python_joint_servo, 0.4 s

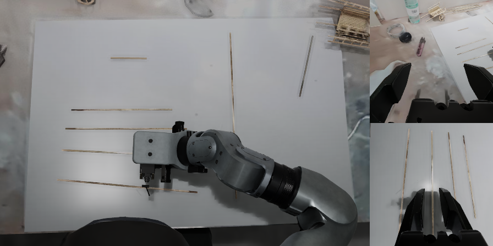R joints -52 -51 54 -28 31 47 35, 201 -15 49, 0 61 -79, 100 -2 -2, 20. L joints 14 38 75 -51 -14 77 -84, 156 281 181, 77 -30 -57, -34 -94 3, 82. Camera 143 13 848, 14 -12 -98, 2 -99 12
right.servo_j([-0.913, -0.887, 0.936, -0.490, 0.548, 0.825, 0.616])
right.gripper.move(0.020)
left.servo_j([0.244, 0.659, 1.316, -0.892, -0.249, 1.345, -1.474])
left.gripper.move(0.082)

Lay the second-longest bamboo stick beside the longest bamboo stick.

right.servo_j([-0.904, -0.876, 0.948, -0.467, 0.526, 0.804, 0.611])
right.gripper.move(0.021)
